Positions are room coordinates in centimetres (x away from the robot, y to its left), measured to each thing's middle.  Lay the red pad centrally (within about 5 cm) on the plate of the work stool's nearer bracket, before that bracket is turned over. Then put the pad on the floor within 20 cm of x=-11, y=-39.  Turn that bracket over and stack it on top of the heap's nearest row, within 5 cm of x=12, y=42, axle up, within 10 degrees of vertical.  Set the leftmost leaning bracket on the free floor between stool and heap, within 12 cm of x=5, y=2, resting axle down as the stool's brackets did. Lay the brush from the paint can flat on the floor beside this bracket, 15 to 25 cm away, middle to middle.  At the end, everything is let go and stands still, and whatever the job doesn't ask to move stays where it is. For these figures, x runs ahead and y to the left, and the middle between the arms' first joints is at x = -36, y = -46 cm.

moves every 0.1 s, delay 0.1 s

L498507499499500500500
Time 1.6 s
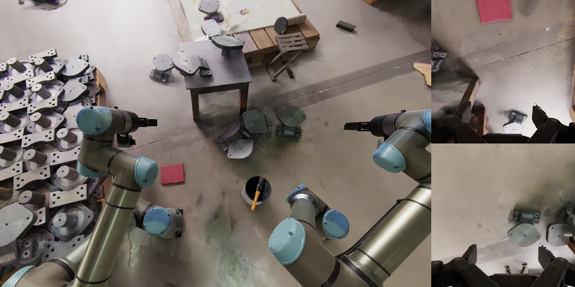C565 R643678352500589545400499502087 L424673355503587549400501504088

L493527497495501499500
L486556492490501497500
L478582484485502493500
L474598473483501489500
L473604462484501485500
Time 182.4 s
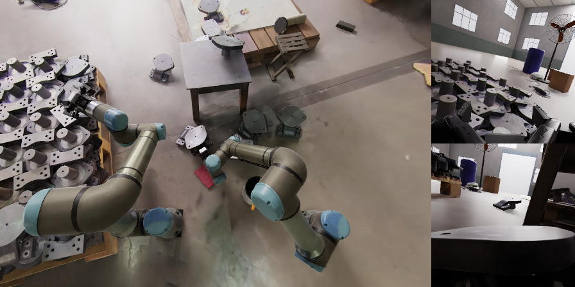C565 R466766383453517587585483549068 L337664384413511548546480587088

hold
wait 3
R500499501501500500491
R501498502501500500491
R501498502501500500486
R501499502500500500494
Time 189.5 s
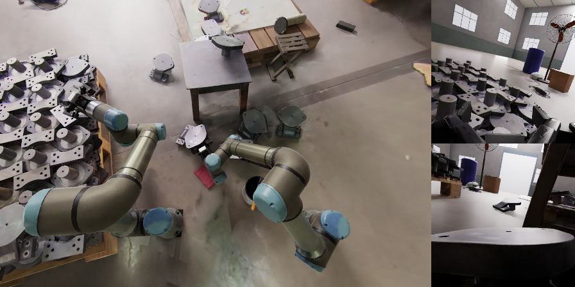C565 R466762383453517587585481549051 L337664384413511548546480587088

R489494499
R486495498
R484495497501499502490
R487495498
R487495498
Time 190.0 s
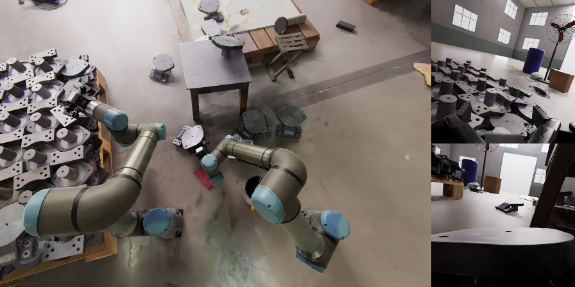C565 R461762382452517586585482550051 L337664384413511548546480587088

R485494498
R484495498
R484496496
R484496497
R483495497
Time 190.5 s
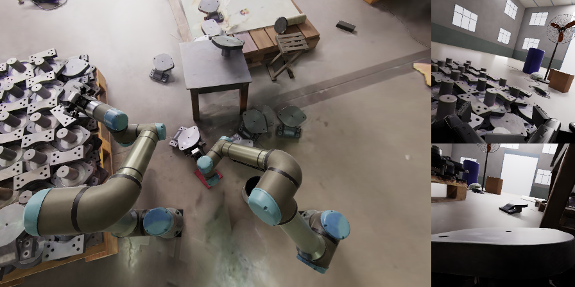C565 R455762380452516586585482550051 L337664384413511548546480587088

R483495497501499502490
R485495497
R484495497
R483494497
R484495497
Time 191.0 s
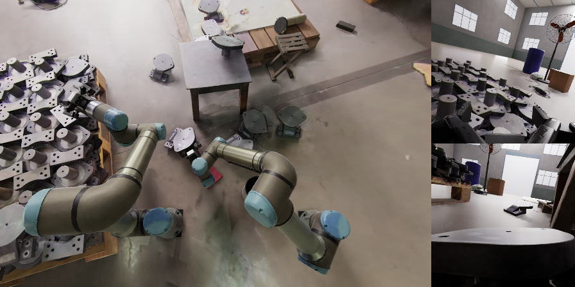C565 R448762378451516586584483551051 L337664384413511548546480587088

R484495497
R484495497
R485496498
R486496498
R489496499
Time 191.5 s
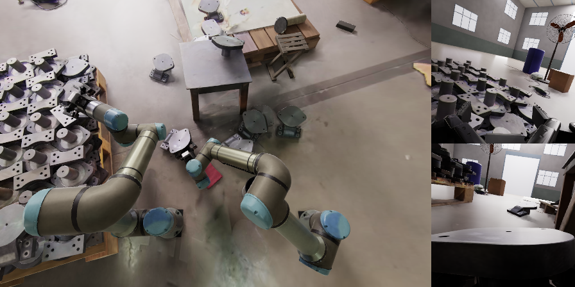C565 R442762376451516586584483551051 L337664384413511548546480587088

R490495499
R491496499
R490495498500499502490
R491496498
R493495500
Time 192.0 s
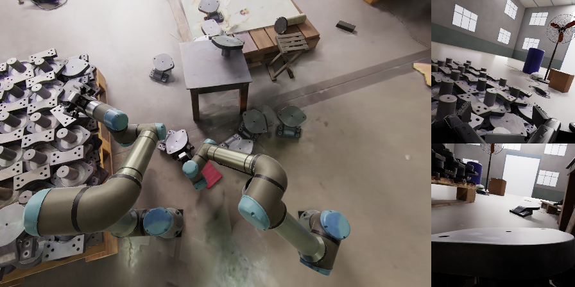C565 R439762375451516585584483552051 L337664384413511548546480587088

R493495500
R494495500
R493495499
R493495500
R494495501
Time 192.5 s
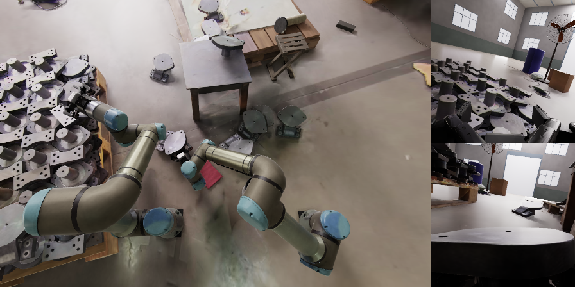C565 R436763374450516585584483552051 L337664384413511548546480587088

R495495501
R497496500
R497497500
R498497501
R498497502
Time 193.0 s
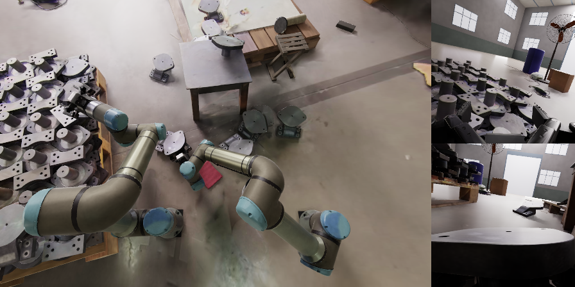C565 R435764373450516585584483552051 L337664384413511548546480587088

R498496502
R498496502
R498496502
R498495502
R498495502
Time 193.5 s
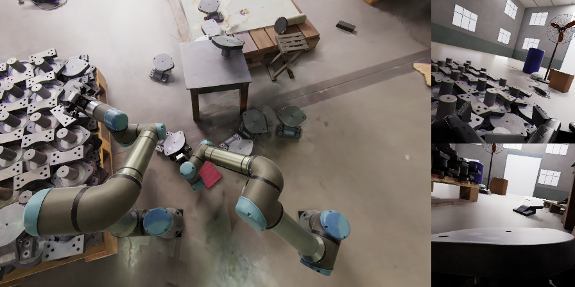C565 R435765373450516585584483552051 L337664384413511548546480587088

R499495502
R499496502501500501490
R499497501
R499498501501500500490
R500498501
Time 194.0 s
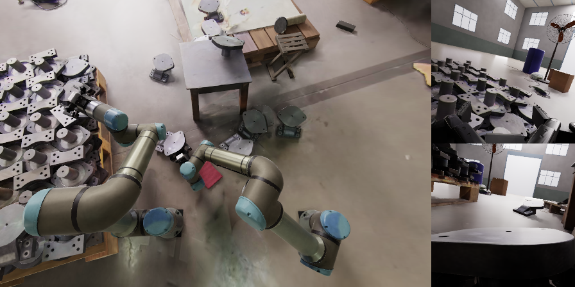C565 R435765373450516585584483552051 L337664384413511548546480587088

R500499501
R500500501500500500490
hold
hold
hold
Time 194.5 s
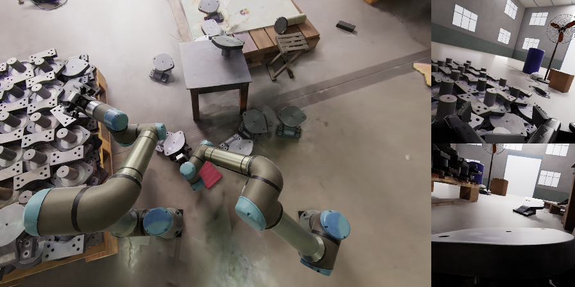C565 R435765374450516585584482552051 L337664384413511548546480587088

hold
hold
R500500500500500500516
R500500500500500500516
R500500500500500500516
R500500501500500500513
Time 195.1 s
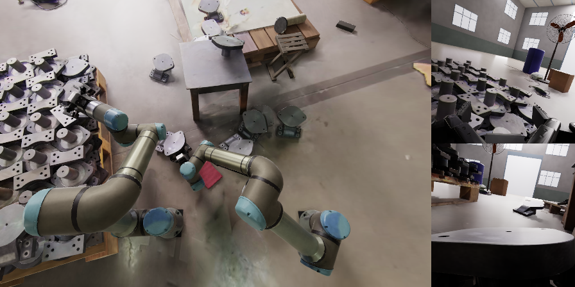C565 R435765374450515585584482552065 L337664384413511548546480587088

R500500500
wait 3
R502501499
R504503497
R506502492
R508502488
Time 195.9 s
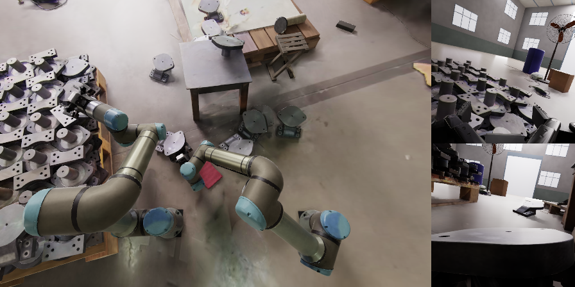C565 R436764373450515585584483552066 L337664384413511548546480587088

R509502484
R510502485
R510502485499501500511
R510503485499501500511
R510503484499500500510
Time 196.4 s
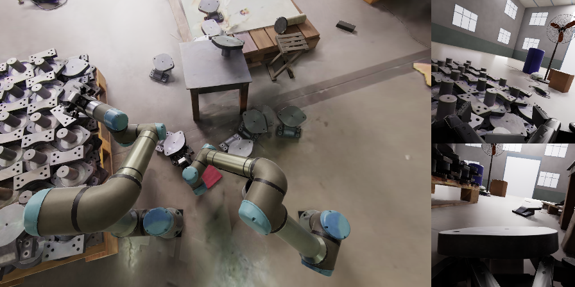C565 R439763367451515586584483551076 L337664384413511548546480587088

R510503484
R510502484
R509502484
R509503486
R509503486500500499511
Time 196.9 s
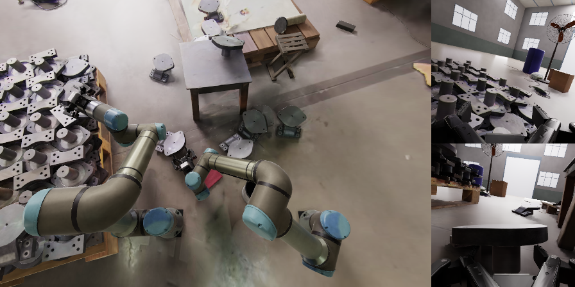C565 R443762360450515586584484552077 L337664384413511548546480587088

R509502486500500499511
R510501484500500499510
R510501484
R510501484
R507502488
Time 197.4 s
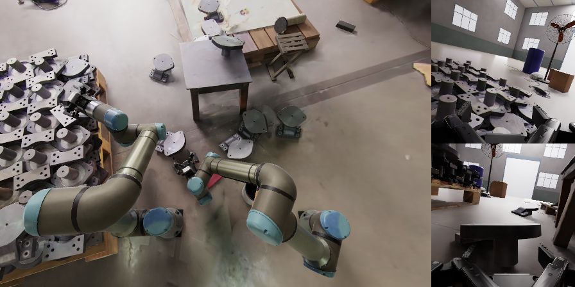C565 R446761354450514586584483551087 L337664384413511548546480587088

R506499490
R506495491
R507492490
R507492489
R505497493
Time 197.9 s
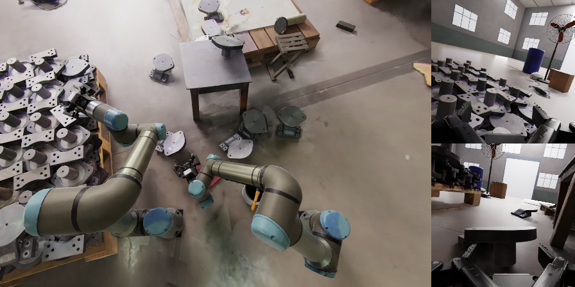C565 R448756350450514586584483551087 L337664384413511548546480587088

R504496495
R503494498
R504488497
R503488497
R503488497
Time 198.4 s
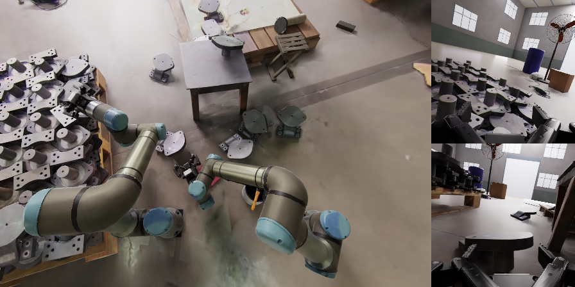C565 R449750349450514586584483551087 L337664384413511548546480587088

R503491497
R502496498
R502501498
R502505499
R502505499
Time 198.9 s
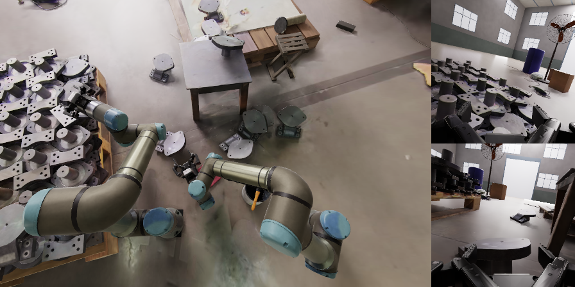C565 R449747349450514586584483551087 L337664384413511548546480587088

R502505499
R502505499
R502505499
R501504499
R501503500
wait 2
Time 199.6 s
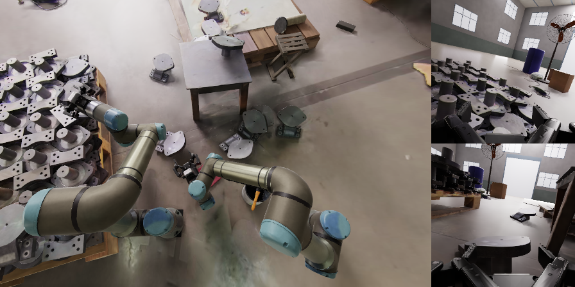C565 R450748348450515586584483552087 L337664384413511548546480587088

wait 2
R504497501497501499500
R509494503495501499500
R512488505494502499500
R508489504497501500500
R509491502496501500500
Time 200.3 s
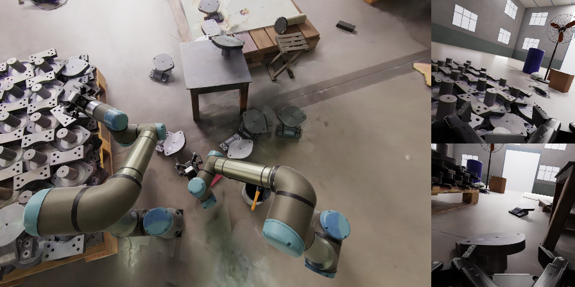C565 R453747350452521585584484551087 L337664384413511548546480587088

R510490502496501501500
R514489502494502500500
R514489502495502500500
R514489502494502500500
R513488502494501500500
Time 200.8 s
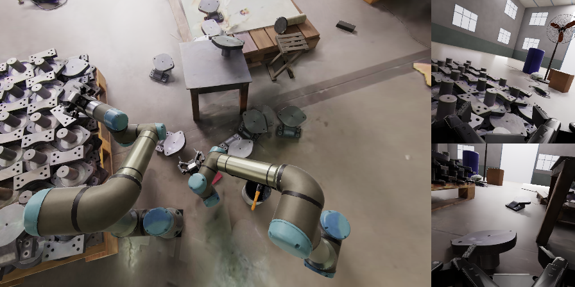C565 R459743350455528584586488550087 L337664384413511548546480587088

R508492501496501500500
R508490501497501500500
R510491499496502501500
R515489499495502500500
R515490499495502500500
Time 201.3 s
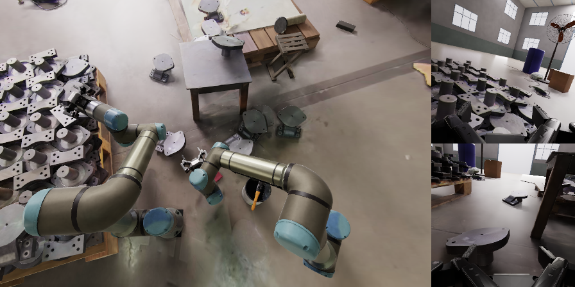C565 R464741350457535583587491549087 L337664384413511548546480587088

R515491499495502500500
R514491498494502501500
R513491499495502500500
R514492498495502500500
R514492497495503500500
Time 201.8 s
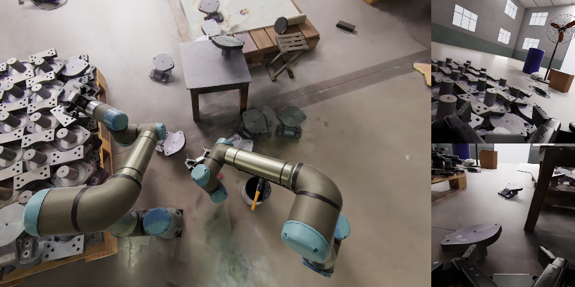C565 R471738350460543581588494547087 L337664384413511548546480587088

R515491496495503501500
R515492496495503500500
R515491497495502501500
R514492496495502500500
R514491496495502501500
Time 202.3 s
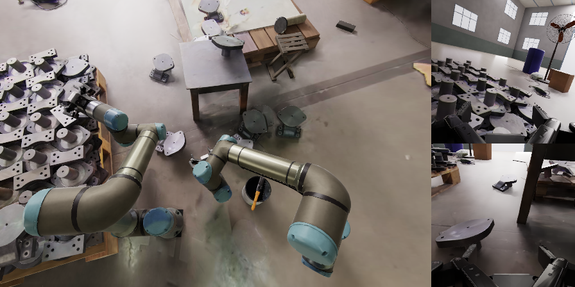C565 R478735348463550578590499544087 L337664384413511548546480587088

R512494497496502500500
R512493497496503501500
R513495495496503500500
R514493494495503501500
R514493494495503500500
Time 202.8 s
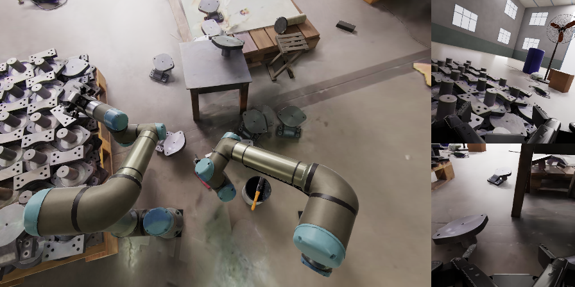C565 R484734346466555576592501540087 L337664384413511548546480587088

R514493494495503500500
R515493494496503500500
R515492495496503501500
R513495495496503501500
R512495494496503501500
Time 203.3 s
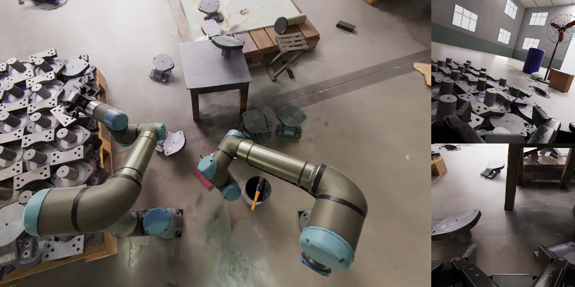C565 R490732344470561573594504535087 L337664384413511548546480587088

R512495493496503500500
R514494492496503500500
R514495493495503500500
R514494493496503501500
R514495492495503501500
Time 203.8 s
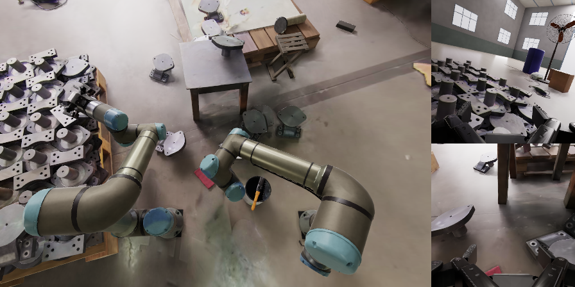C565 R497730340473567570595506530087 L337664384413511548546480587088

R514495492496503501500
R512495493496503500500
R512496493497503500500
R513495492496504500500
R514495492496504500500
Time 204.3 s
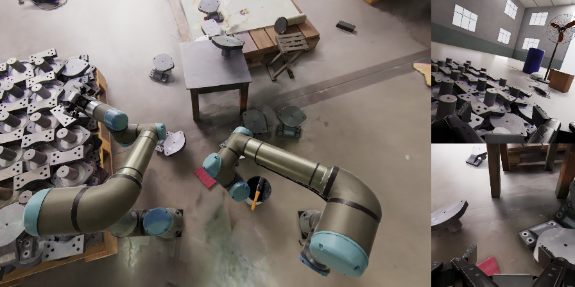C565 R503729337477571567596508525087 L337664384413511548546480587088

R514496491496504500500
R513495492496503501500
R514495491496504501500
R514496491496504500500
R511497492497503500500
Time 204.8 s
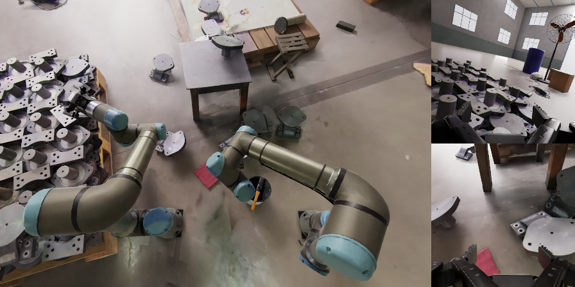C565 R509728333481575563598509518087 L337664384413511548546480587088

R511497492497503500500
R512496491496503501500
R514496490496504500500
R513496490496504500500
R513497490497504500500
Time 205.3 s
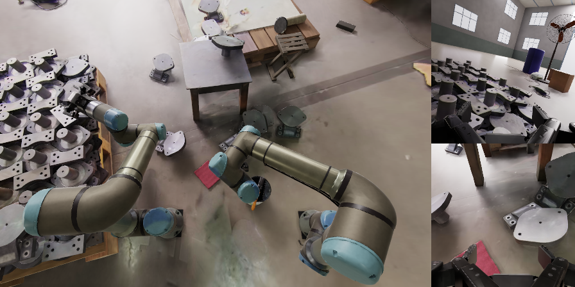C565 R515727329485579559599510512087 L337664384413511548546480587088

R513497490497504500500
R513497490496504500500
R511497492496504500500
R511497491497504500500
R512498491497504500500
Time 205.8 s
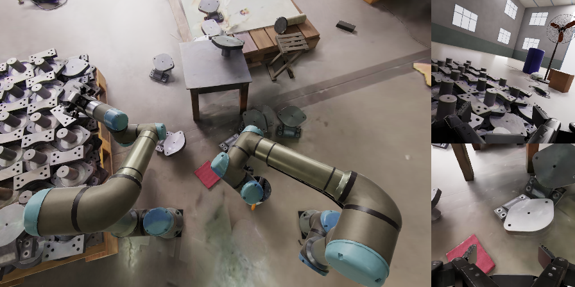C565 R520726325489583555599510506087 L337664384413511548546480587088

R513497489497504500500
R513497489497504500500
R513497489497504500500
R512498489496505500500
R513498489496505500500
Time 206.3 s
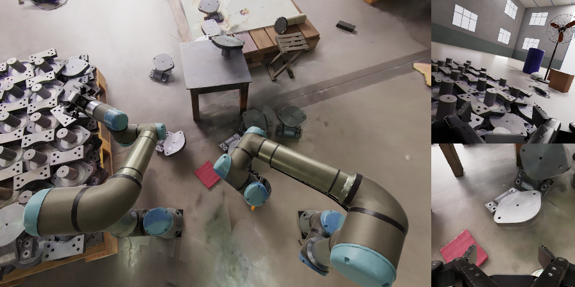C565 R526726320493586551600509498087 L337664384413511548546480587088

R511498491497504500500
R511498491498504500500
R511498490497504500500
R512499489497505500500
R512499489497504500500
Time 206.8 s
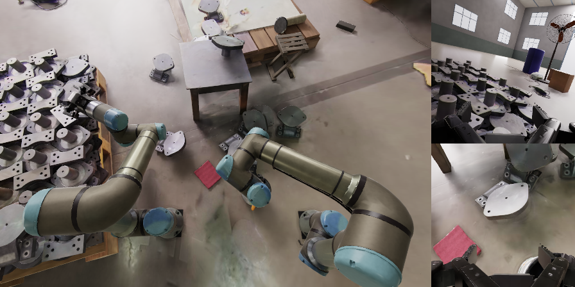C565 R532726316497588547599508491087 L337664384413511548546480587088

R512499489497505500500
R513498488497504499500
R513498488497505499500
R511499490498504500500
R510499490498504500500
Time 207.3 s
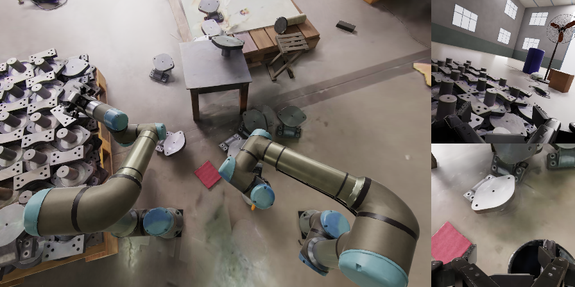C565 R538726311502590543598506483087 L337664384413511548546480587088

R510499490497504500500
R511499489497505499500
R511500489497505499500
R511500490498504499500
R510499491498504500500
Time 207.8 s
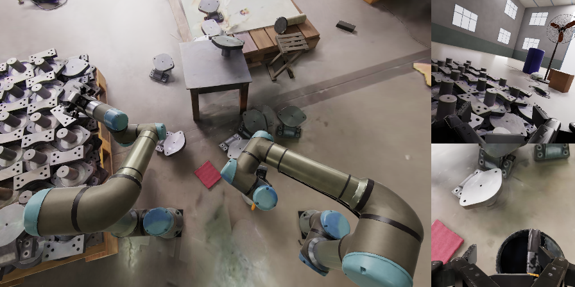C565 R543726306506592538597504476087 L337664384413511548546480587088

R508499491499504500500
R507499492499504500500
R507500493499503500500
R507499495
R504499496499501500500
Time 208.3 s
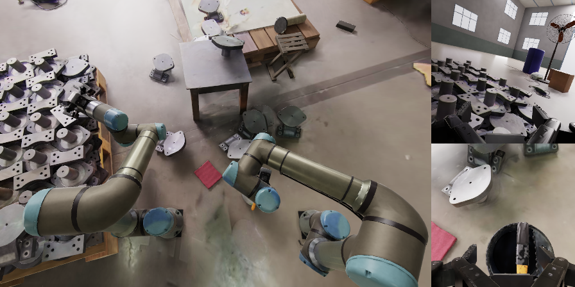C565 R546726303508593536596503471087 L337664384413511548546480587088

R503499497499501500500
R503500496499502499500
R504500496
R504500496499502500500
R504500497
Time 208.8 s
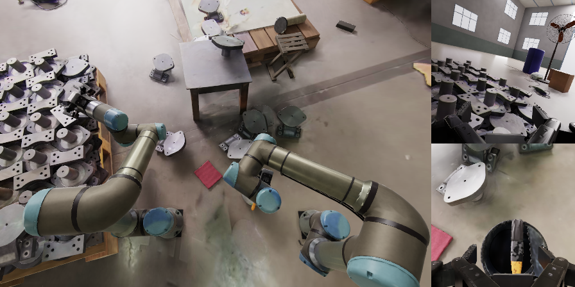C565 R548726301510593534595502469087 L337664384413511548546480587088

R503499497499502500500
R503499497
R502499497
R502499498500501500500
R502499498
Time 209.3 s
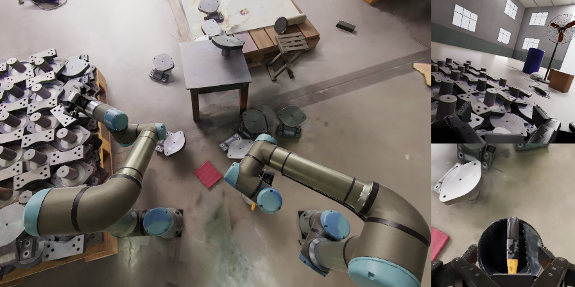C565 R549727300511594533594501467087 L337664384413511548546480587088

R502499498
R502500498
R502499498500501500500
R502499498
R502499498
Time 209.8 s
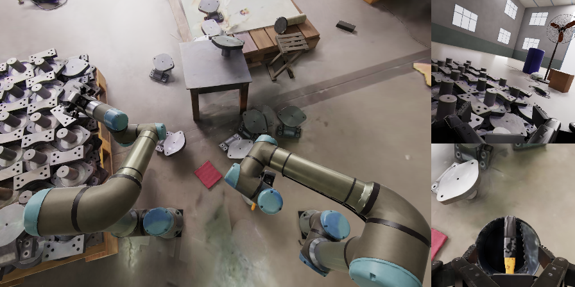C565 R550727299512594532594501465087 L337664384413511548546480587088

R502499498500501500500
R502499498
R502499498
R501500499500501500500
R501499499
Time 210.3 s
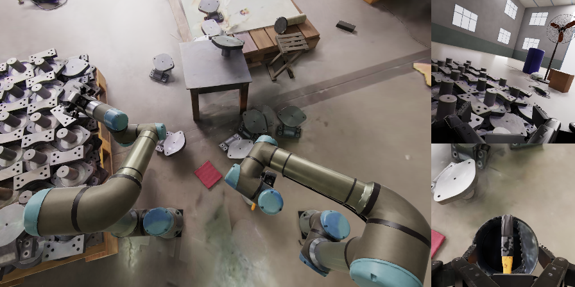C565 R551727298512594532593500464087 L337664384413511548546480587088

hold
hold
hold
R500503501500500500475
R500506501500500500475
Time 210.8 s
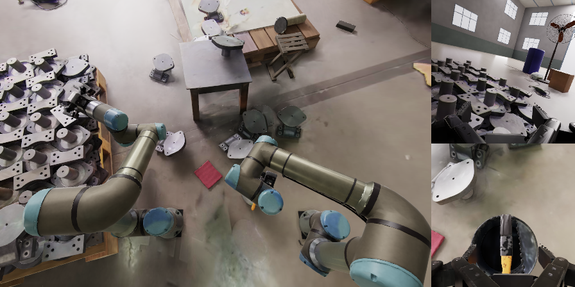C565 R551727298512594532593500464087 L337664384413511548546480587088

R501509501500499500476
R501508500500499500491
R501508500500500500485
R500507500500500500485
R500507500500500500484
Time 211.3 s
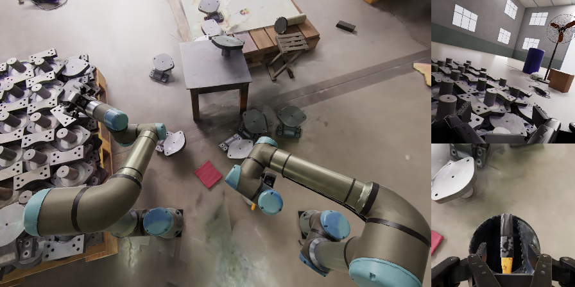C565 R551730299512594532593501464050 L337664384413511548546480587088

R500506500
R501506500
R501506500
R501506500
R500505500
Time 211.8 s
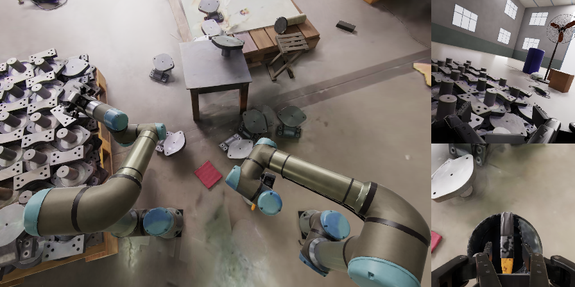C565 R551732299512594532593501464047 L337664384413511548546480587088

R500504500
R500504500
R501503500
R501503499500501500495
R501503500500500500495
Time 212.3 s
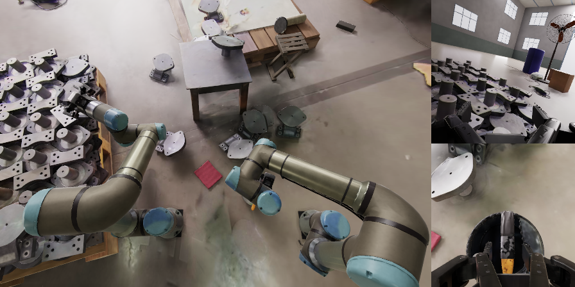C565 R551733299512594532593501464047 L337664384413511548546480587088

R500504500500500500495
R500504500
R500504499
R501504499
R501504500
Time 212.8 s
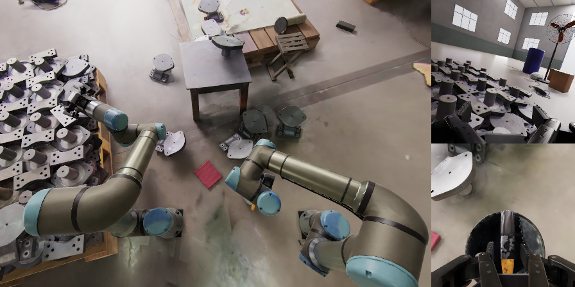C565 R551735298512594532593501464042 L337664384413511548546480587088

R500503500
R500502500
R500503500
R500502500
R501502500
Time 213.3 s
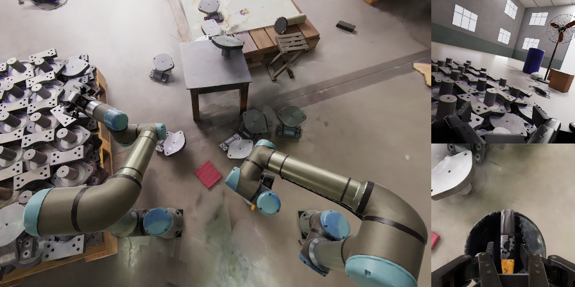C565 R551736299512594532593501464042 L337664384413511548546480587088

hold
hold
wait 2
R500500500500500500460
R500500500500500500460
R500500500500500500460
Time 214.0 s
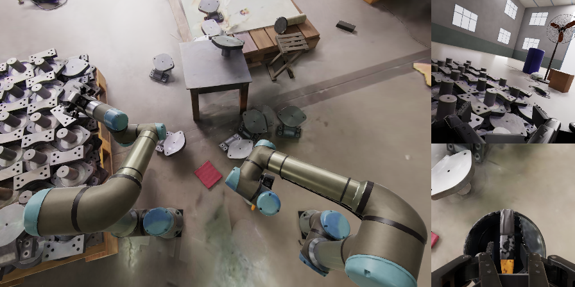C565 R551736299512594532593501464027 L337664384413511548546480587088

R500500500500500500473
R500500500500500500477
R500500500500500500477
R500500500500500500477
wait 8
R500494500
R500488500
R499487500
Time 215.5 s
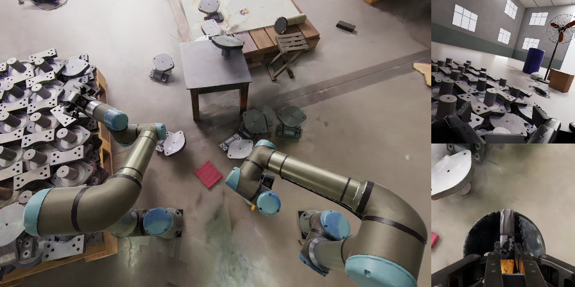C565 R551734298512594532593500464023 L337664384413511548546480587088

R499487500
R500485500
R500482500
R500482500
R499487500
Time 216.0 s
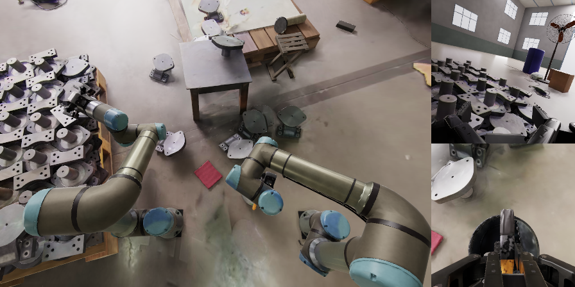C565 R551728298512594532593500464023 L337664384413511548546480587088

R499493500
R499498500
hold
hold
R497499503
R489501509499497500490
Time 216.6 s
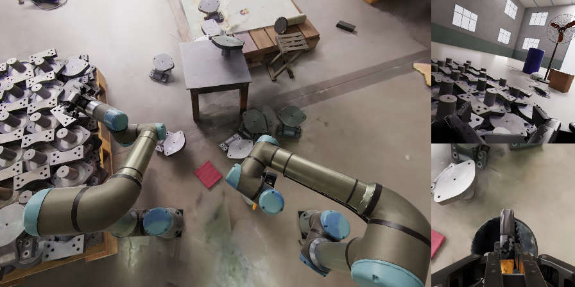C565 R551726299512594532593501464023 L337664384413511548546480587088

R476504518498493500490
R462508528497488500490
R452511537497485500490
R444515546496482500490
R439521552497480500490
